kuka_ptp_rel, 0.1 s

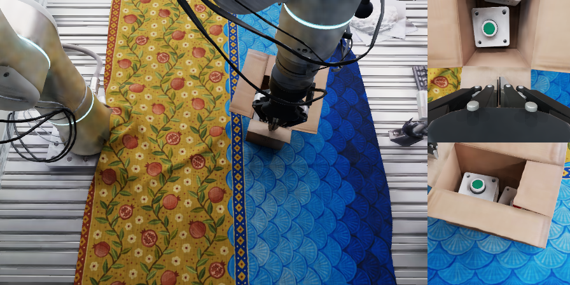R joints -3 -8 12 123 -10 38 -58, 489 -61 174, -2 -8 -100, 96 -27 0, 1. Camera 350 -368 826, 0 37 -93, 100 0 0

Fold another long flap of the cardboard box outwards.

PTP_REL {A1 -1.46, A2 0.54, A3 0.09, A4 -0.53, A5 5.17, A6 0.23, A7 -4.14}
GRIP(0.2)
